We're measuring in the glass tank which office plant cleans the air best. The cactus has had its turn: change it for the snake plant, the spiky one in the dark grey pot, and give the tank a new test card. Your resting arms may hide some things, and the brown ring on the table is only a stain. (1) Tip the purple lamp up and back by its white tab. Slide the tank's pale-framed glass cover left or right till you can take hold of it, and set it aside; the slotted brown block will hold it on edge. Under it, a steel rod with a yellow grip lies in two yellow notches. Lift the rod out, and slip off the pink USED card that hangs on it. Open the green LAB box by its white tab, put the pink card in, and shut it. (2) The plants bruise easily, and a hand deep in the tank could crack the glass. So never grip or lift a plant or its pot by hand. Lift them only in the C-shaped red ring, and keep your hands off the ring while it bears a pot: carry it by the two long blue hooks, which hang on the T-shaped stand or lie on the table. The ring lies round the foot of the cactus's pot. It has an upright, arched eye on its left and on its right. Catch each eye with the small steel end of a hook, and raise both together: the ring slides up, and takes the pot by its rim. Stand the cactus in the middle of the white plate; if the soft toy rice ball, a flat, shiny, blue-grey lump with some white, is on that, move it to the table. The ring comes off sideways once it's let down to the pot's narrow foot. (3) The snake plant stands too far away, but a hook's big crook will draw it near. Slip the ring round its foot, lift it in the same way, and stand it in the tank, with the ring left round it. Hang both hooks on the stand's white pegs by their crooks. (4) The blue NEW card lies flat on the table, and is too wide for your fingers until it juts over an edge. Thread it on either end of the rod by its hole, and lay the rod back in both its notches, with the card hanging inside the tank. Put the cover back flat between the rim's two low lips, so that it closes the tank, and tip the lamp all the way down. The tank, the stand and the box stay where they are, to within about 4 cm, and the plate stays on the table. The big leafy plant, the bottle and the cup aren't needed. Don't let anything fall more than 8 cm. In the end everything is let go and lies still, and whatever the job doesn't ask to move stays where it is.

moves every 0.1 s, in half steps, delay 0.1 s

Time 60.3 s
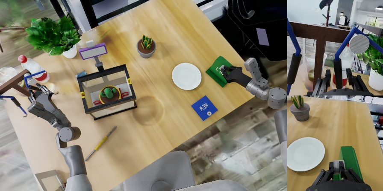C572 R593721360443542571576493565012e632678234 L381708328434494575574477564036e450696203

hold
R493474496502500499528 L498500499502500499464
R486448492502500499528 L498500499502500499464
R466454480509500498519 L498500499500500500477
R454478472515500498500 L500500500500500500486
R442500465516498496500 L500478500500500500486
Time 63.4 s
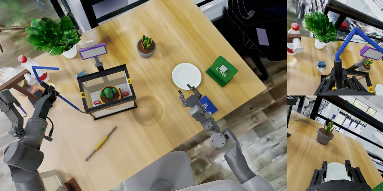C572 R545717333452506587574450545040e614689207 L419670314496542591582449527015e431685189

R486502490502498501500 L546500515497510497490e479486509
R484500489504500499500 L559504521495512496490e475482514
R481502488 L570506524495514496490
R486502492 L546502515497508497490
R488500492502498501500 L543502517497508495490
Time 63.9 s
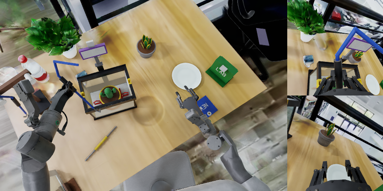C572 R542717331452504588574448543040e612690206 L433671319506546589582447521015e428682194

R484500489504500499500 L559504521497512495490
R481500488504500499500 L570506524495514495490e491494533
R486502492 L548502516497510495490e492492521
R488502492502500501500 L543502517497510497490
R484500491504500501500 L559504521495512495490
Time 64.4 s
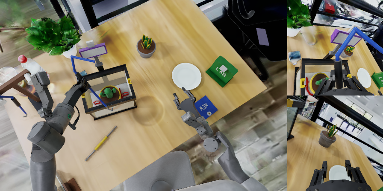C572 R539718330452503588573446541040e611690206 L446673323517548586582444515015e427682200

R481500488506498502500 L572504525496514493490
R486498492 L545502517499508496490
R489498495 L545504517497508495490
R487496494502500501500 L558508523495510495490
R485498494504500499500 L571508527496512493490
